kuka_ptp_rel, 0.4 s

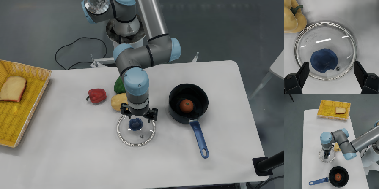R joints 136 -112 -99 -59 91 212, 505 341 86, 0 0 -100, -25 97 0, 79. Camera 826 532 994, -41 -23 -88, -45 89 -2

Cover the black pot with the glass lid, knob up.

PTP_REL {A1 -0.68, A2 -1.42, A3 -0.48, A4 1.90, A5 0.00, A6 -0.67}
GRIP(79.2)
